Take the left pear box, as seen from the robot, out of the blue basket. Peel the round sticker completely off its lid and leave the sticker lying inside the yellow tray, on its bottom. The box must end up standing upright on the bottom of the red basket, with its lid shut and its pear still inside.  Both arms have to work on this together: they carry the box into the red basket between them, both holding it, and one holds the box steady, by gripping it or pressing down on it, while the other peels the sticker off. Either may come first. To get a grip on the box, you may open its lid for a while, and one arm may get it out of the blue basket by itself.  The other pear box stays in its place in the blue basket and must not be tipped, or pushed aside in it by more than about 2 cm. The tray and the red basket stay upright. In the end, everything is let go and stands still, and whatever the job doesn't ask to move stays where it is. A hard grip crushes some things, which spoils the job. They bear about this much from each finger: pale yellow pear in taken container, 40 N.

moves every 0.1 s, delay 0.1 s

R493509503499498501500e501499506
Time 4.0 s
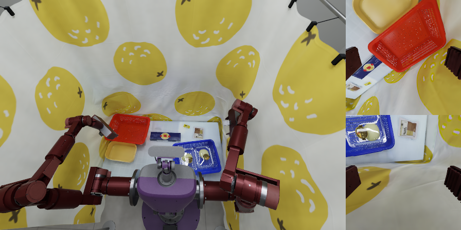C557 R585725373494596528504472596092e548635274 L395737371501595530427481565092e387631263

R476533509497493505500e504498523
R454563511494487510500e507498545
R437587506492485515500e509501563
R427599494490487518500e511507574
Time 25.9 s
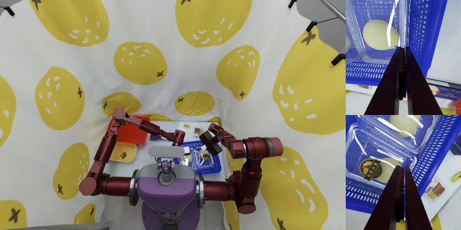C557 R552783358476597510444478580000e561634302 L509789345509599515401510488000e425681367

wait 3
R500505500 L500506500500499500500
R500511500 L499512500
R500513500 L499514500e508486490
R500513500 L500514500e510480486
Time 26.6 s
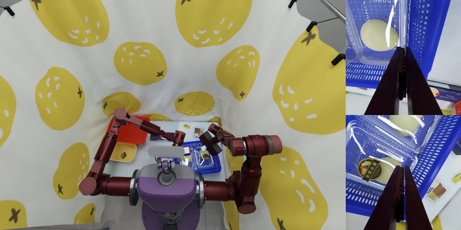C557 R553786358476597510444478580000e562634304 L509793345508599514401510487000e426681366

R499513499501499500500 L498514502
R499508499 L499508500
R500507500 L500508500e507489491
R500511500 L499512500e510489489
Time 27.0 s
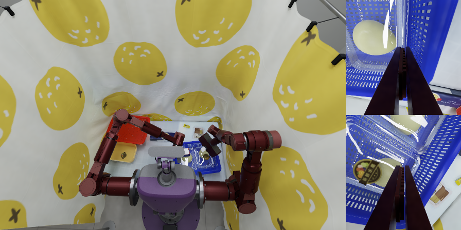C557 R553790358476596510443477579000e565636310 L509798345508599514401510487000e429677363

R499513500 L499513501
R499513499500500499500 L499514500
R500513500 L499514500500499499500
R500508500e509503511 L500509500
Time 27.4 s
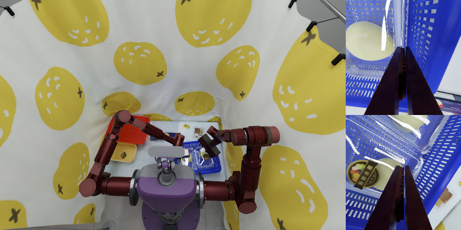C557 R552795358476597511443477579000e567637315 L509803346509599515401511487000e432676361

R500508500e511503511 L500507500e506497496
R500510500 L499509499e508498495
R500511499 L499509500
R500511499 L500509500
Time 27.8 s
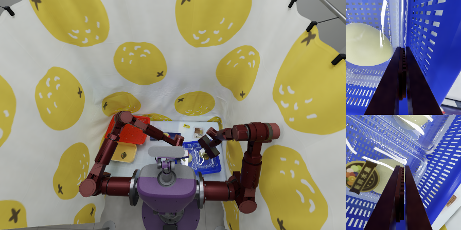C557 R552799358477597511443478579000e570639321 L508807345509599515402511487000e434676360

R499510499 L499508500
R499508500 L499507500
R500507500 L500507500
R500507500 L500506499
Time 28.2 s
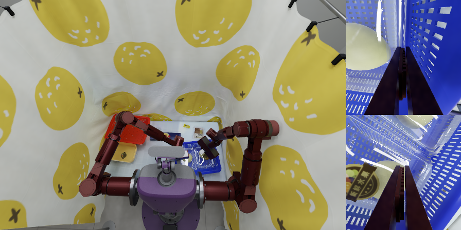C557 R552803358477597510443478579000e573642326 L508810346509598515402511487000e436678360

R500506500 L499505499
R500505500 L499505500
R500505500 L500505500
R500505500 L500504499
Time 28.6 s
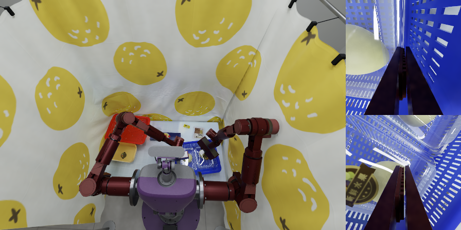C557 R552806358477597510443478579000e575644329 L508812345509598515402511487000e437679360

R500504500 L500503500
R500503500e497502503 L500503500
R499503499e496502502 L500503500
L501502500
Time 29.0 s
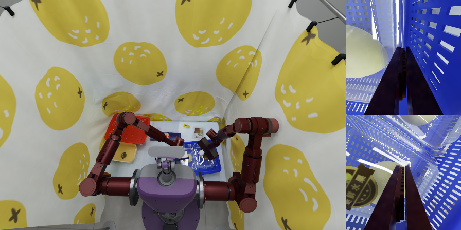C557 R552807358476597511443477579000e576644331 L508813345509599515402511487000e437679360

L502500500
L502500500
L502500500
L502500500
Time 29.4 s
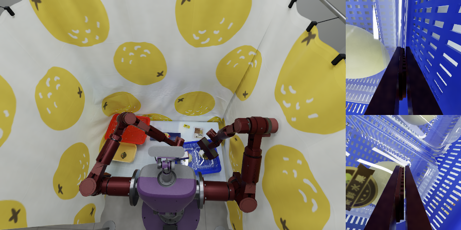C557 R552807358476597511443477579000e576645331 L509814346509598515402511486000e438680360

L502500500
L502500500
L502500500
L503500500
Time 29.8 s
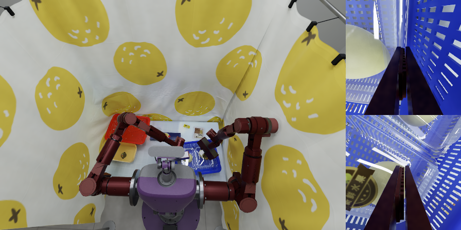C557 R552807358476597511443477579000e576645331 L510814346509598515402511486000e438680360

L503500501
L502501501
Re494500499 L502500500
Re494500499
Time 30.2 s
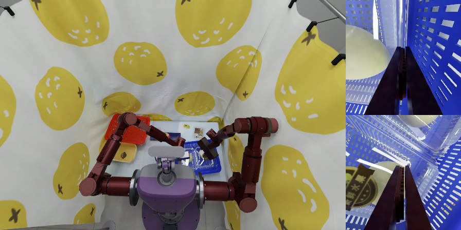C557 R552807358476597511443477579000e575645331 L510814346508599515401510486000e439681360

hold
hold
hold
hold
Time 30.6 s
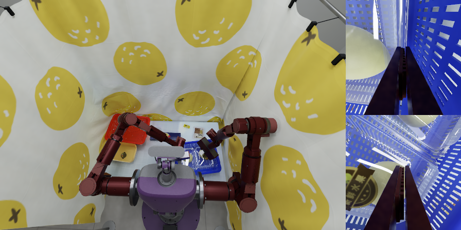C557 R552807358476597511443477579000e574645331 L510814346508599515401510486000e439681360

hold
hold
hold
hold
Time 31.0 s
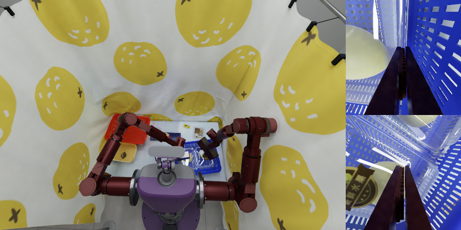C557 R552807358476597511443477579000e574645331 L510814346508599515401510486000e439681360

hold
hold
hold
hold
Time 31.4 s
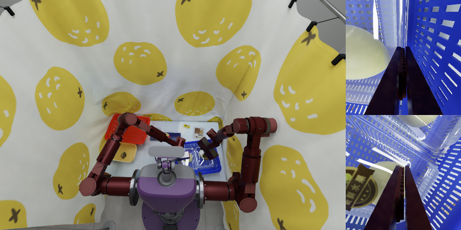C557 R552807358476597511443477579000e574645331 L510814346508599515401510486000e439681360

hold
hold
hold
hold
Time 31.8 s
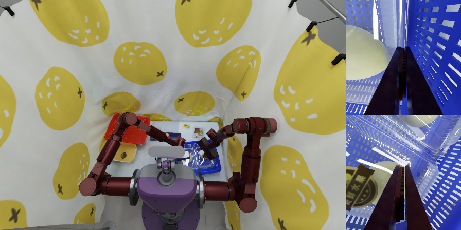C557 R552807358476597511443477579000e574645331 L510814346508599515401510486000e439681360

hold
hold
hold
hold
hold
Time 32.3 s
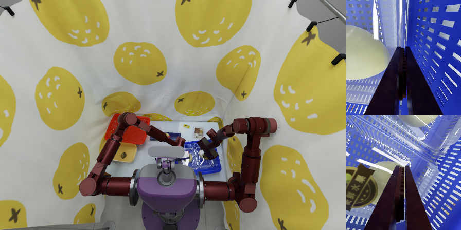C557 R552807358476597511443477579000e574645331 L510814346508599515401510486000e439681360

hold
hold
hold
hold
hold
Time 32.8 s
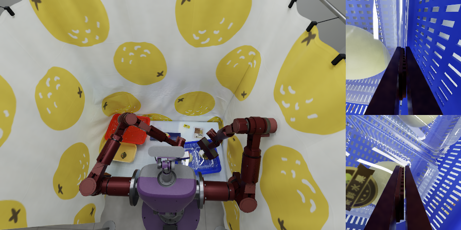C557 R552807358476597511443477579000e574645331 L510814346508599515401510486000e439681360

hold
hold
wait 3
R500499500 L501497500500501500500
L502494500
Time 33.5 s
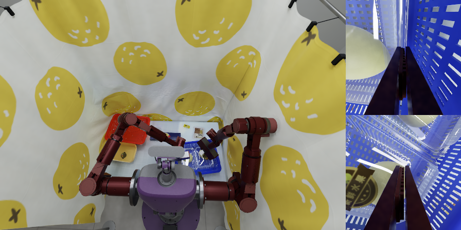C557 R552807358476597511443477579000e574645331 L510814346508599515401510487000e439680360

L503490500
L503487500
L504486501
L505487501
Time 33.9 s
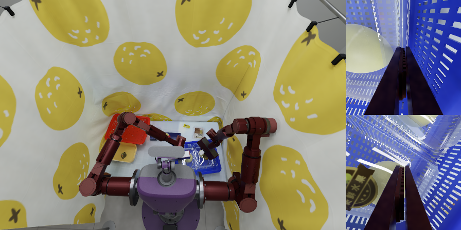C557 R552807358476597511443477579000e574645330 L511810346508599515401509487000e437679360

L505487501
L506487501
L498492499e499491495
L490497498e496489495
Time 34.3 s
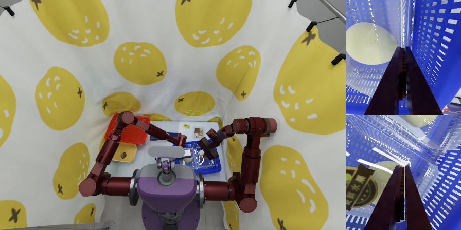C557 R552807358476597511443477579000e574645330 L512805346508599515401510488000e436677359

L487499498
L493500499
L495505499
L494510497
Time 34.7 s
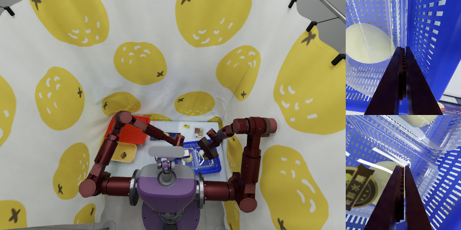C557 R552807358476597511443477579000e574645330 L509804345509598515401511487000e434674358

L496507498
R500499500501496500500 L498508499
R500499500501493499500 L499512499
R500499500501493498500e483499494 L500514499
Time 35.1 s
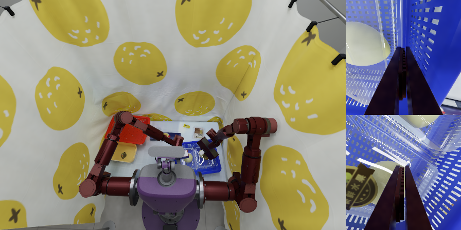C557 R552807358476597510440477577000e574644330 L508808345509598515401511487000e435675358

R500499501501493498500e483499494 L500515498
R500499501501494499500 L500513498
R501493501501491498500 L505504500e503508504
R502488502501489498500 L510498501501501499500e502506503
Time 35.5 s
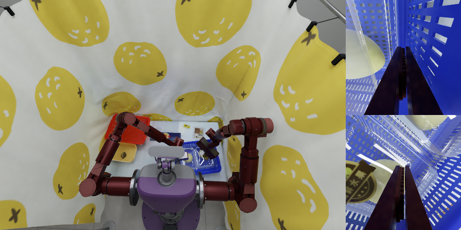C557 R552806358478597509432478570000e569644328 L508813344509599515401511487000e438677359

R502489503501490498500 L510497500
R502481503502488497540 L510483500501501496500
R504472505502484496540 L513469501501501492500
R504469507502483496540 L517466503502501490500
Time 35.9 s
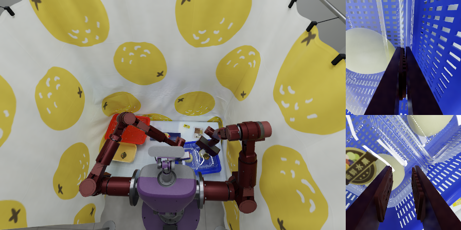C557 R552799359479598506419479555029e563641320 L513808345514598516402516489000e437677359

R504469506502483497534 L520469505502501489500
R504473506502484497519 L520476505502501490514
R504476505502484496500 L520482505502501491507
R503479504502483496500 L519486504501502492506
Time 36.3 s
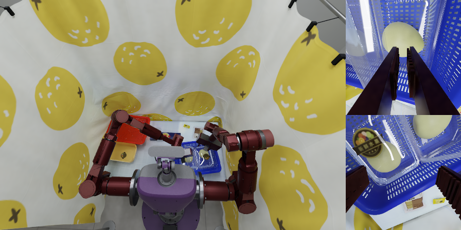C557 R555787361483598504407483533073e559637308 L521796346529594518405531491007e431670357

R502482504502484497500 L516488503501501493507
R502483504502484497500e487500483 L513488502501501494513
R502484503503484496500e483501482 L512487502502501494510
R501490502502491497500 L507492502501500496500
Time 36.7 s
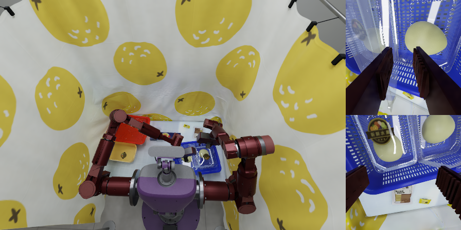C557 R556779362488599503401487507073e556636302 L528791347539590518409541493022e429668357

R500497501
hold
hold
hold
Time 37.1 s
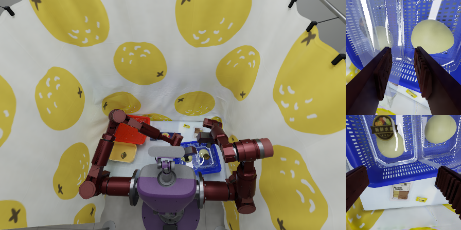C557 R556777363489599504401489502073e554635299 L529789347541589519410543493023e430668356

hold
L495508498499500503500e503503501
L482525494497499510500e511510503
L469541487494497518500e519518505
L462545479492497521500e523523505
L464538475491499519500e520521504
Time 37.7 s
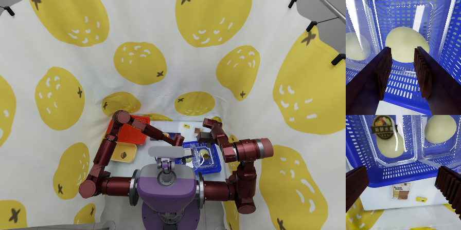C557 R556777363489599504401489502073e554635299 L520801344524596514404525490023e434671357

L477523482493500513500e513514502
L492508492497500505500e506506501
L499502498
hold
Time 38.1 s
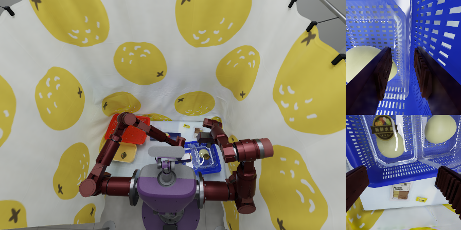C557 R556777363489599504401489502073e553635298 L511810338508599508401509488023e439677358

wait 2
R480504492503496503500e498499493
R447511475508489507500e493497477
R446512470508488506500e492497474
R475506485504494502500e496499487
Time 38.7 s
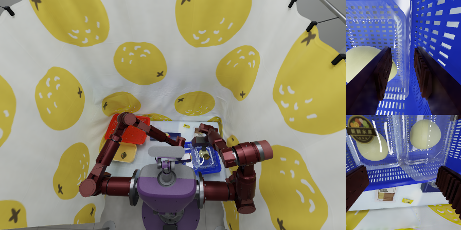C557 R543780357483598509402483491073e552635295 L511810338508599508401509488023e439677358

R495501497
hold
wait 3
R500504501500500500495 L500503500
R499508501500500500495 L500506500
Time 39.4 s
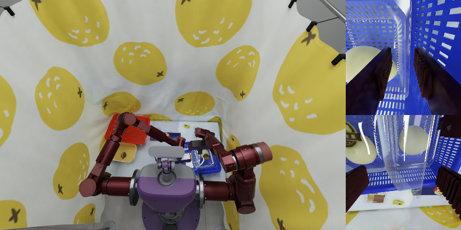C557 R539781355481598511402483488072e551635292 L511810338508599507401509488023e439677358

R498509500 L499507500
R498509501e507500514 L499506500
R499508501e508499513 L500505500
R498506500 L500505500
